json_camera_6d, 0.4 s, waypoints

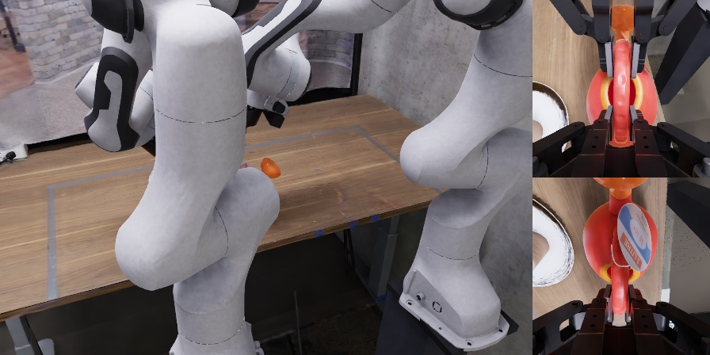R -103 -45 1108, -42 82 40, 24 52 -82, 16. L -157 -12 1114, 61 57 55, 25 52 -82, 15. Camera 760, 1 -85 -53
{"right": {"position": [-0.103, -0.045, 1.108], "rotation": [0.877, 0.249, 0.410, 0.236, 0.521, -0.820], "gripper": 0.016}, "left": {"position": [-0.157, -0.012, 1.114], "rotation": [0.751, -0.637, -0.176, 0.247, 0.518, -0.819], "gripper": 0.015}}

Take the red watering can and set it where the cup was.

{"right": {"position": [-0.103, -0.044, 1.108], "rotation": [0.876, 0.252, 0.411, 0.238, 0.516, -0.823], "gripper": 0.056}, "left": {"position": [-0.160, -0.013, 1.113], "rotation": [0.751, -0.637, -0.176, 0.248, 0.518, -0.819], "gripper": 0.000}}
